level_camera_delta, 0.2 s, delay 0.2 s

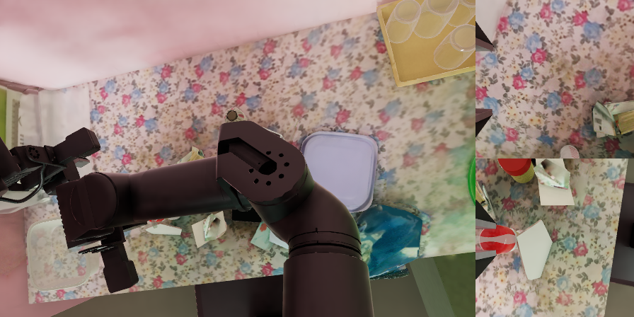R -363 705 -35, 0 100 -1, -95 0 -31, 23. L -518 714 53, 0 100 -1, 47 -1 -88, 61. Camera 870, -22 97 12, 98 22 0

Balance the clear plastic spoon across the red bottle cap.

R530475501500501500501 L500500500500500500501
